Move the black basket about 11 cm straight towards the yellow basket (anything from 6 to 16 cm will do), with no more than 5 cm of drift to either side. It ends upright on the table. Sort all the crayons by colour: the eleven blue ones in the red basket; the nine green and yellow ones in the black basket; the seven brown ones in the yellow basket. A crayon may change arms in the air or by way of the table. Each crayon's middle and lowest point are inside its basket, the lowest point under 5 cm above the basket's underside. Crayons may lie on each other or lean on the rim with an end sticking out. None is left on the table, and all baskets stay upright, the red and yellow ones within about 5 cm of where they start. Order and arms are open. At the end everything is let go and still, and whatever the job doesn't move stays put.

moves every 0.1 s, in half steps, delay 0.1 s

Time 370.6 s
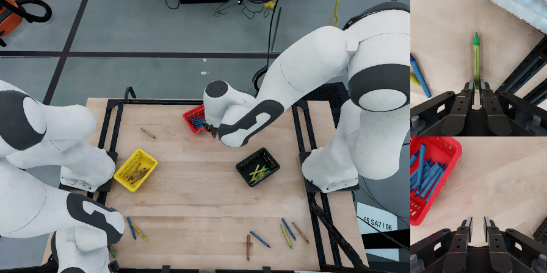C565 R513732358505600500591495459018e583584332 L405748262485593533410501457008e402586296

R552492417502484507500 L551450530501484499493
R553492416500482506500 L568454541501480499493
R553492416499482507500 L580462546500478497493
R552492417499482507500 L583470549500478497493
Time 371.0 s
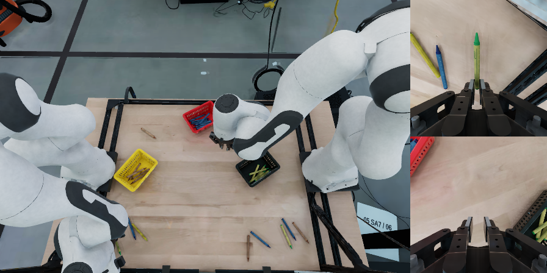C565 R521732346506600501594495467018e590582330 L414742265486594531414504449008e400583301

R552492417499482507500 L586476551500478497493
R550492416500482506500 L589478551501478496493
R549490417500482506500 L589478551501478496493
R550492416499482507500 L590478550501478496493
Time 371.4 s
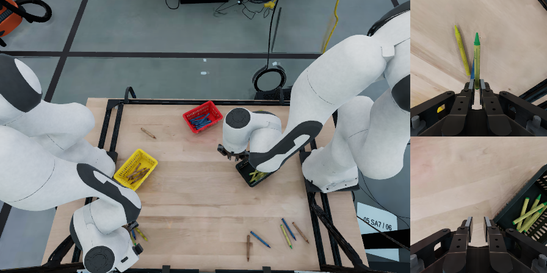C565 R530733332506600502597494477018e596579328 L428740272485595528423506437008e401582307

R550492416497482506500 L590478550501476496493
R549492417497482506500 L590478547501476496493
R549492417497482506500 L591478546501474496493
R547492416499482507500 L595478544501474496493
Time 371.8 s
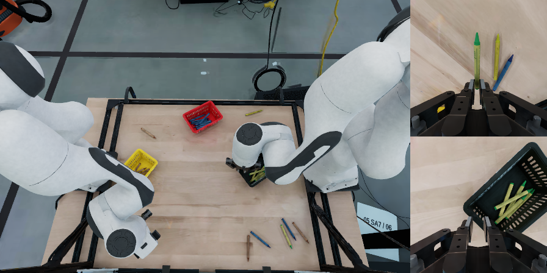C565 R537733321507600502599493486018e601578326 L439738278485596525431508428008e403581310

R547492419497484506500 L594480543501472496493
R549494417497484506500 L595480544503472494493
R549496417497484506500 L595480544504470496493
R547498416496484507500 L594482545504470496493
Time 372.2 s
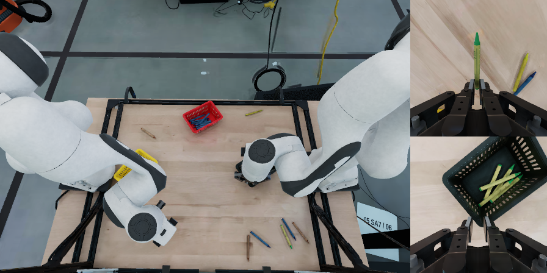C565 R544733309507600503600493496018e605578324 L452735283486597521442509419008e405581313

R547504416495484506500 L594484545503470497493
R549508414495486506500 L595486547504468498493
R547510416494486503500 L594490545504468498493
R547512416494486503500 L597492545503468500493
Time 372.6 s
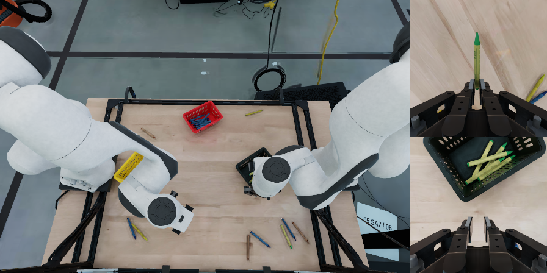C565 R552734297507600503600493505018e607577322 L465732289487598518456511411008e407582316

R546514414494486503500 L595496544503466500493
R544516416494486503500 L595496544503466500493
R546520414496486502500 L594498543501466501493
R546524414496486502500 L592498541500466503493
